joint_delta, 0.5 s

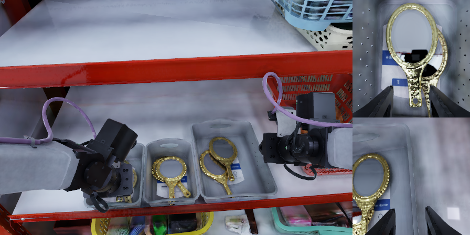R joints -3 77 31 -4 -11 -2, 329 -216 96, 64 16 -75, 9 -99 -13, 29. L joints -25 74 26 -20 -16 -30, 240 170 50, 44 10 -89, 14 -99 -4, 35. Camera -81 -11 566, 74 5 -67, 5 -100 -3

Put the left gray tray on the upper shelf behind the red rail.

R500500500500500500501 L543407503459545576499
